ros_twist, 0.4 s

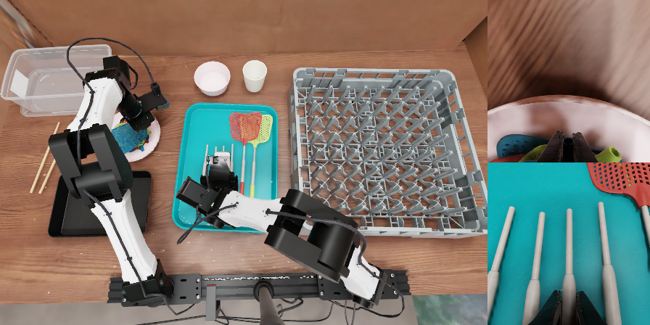R 322 98 19, 76 -5 -65, -6 -100 1, 8. L 480 339 29, 9 -3 -100, -79 -61 -5, 8. Camera 70 35 793, 33 0 -94, -2 -100 -1

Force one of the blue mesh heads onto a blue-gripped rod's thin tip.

right_twist: {linear: {x: 0.015, y: 0.019, z: 0.106}, angular: {x: 0.01, y: 0.00, z: 0.00}}
right_gripper: {position: 0.000}
left_twist: {linear: {x: -0.002, y: -0.006, z: 0.102}, angular: {x: -0.01, y: -0.01, z: -0.02}}
left_gripper: {position: 0.000}
